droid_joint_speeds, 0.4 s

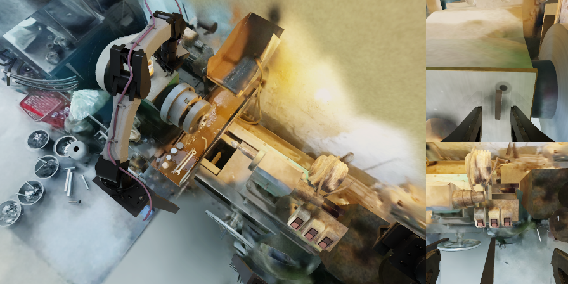R joints -14 75 92 -79 -6 -12, 276 -357 312, 47 0 -88, -1 -100 0, 90. L joints 18 152 135 -78 -10 21, 449 492 21, -13 15 -98, -6 -99 -14, 22. Camera 72 -23 819, 28 21 -94, 60 -80 0

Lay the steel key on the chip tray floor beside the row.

[0.00, 0.00, 0.00, 0.00, 0.00, 0.00, 0.00, 0.00, 0.01, 0.02, 0.00, 0.00, 0.01, 0.75]
